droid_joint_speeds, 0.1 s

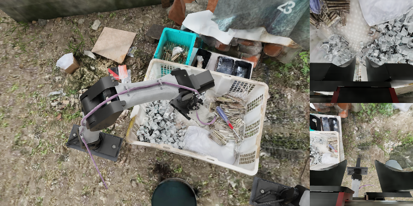R joints -11 85 111 -87 -6 -9, 276 -411 635, 49 1 -87, 0 -100 -1, 87. L joints -52 121 86 -54 13 66, 231 67 335, -16 -16 -97, -88 47 7, 29. Camera 53 6 1196, 18 19 -97, 27 -95 -13

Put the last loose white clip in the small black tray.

[0.00, 0.00, 0.00, 0.00, 0.00, 0.00, 0.00, -0.01, 0.04, -0.16, 0.23, -0.02, -0.03, 0.66]
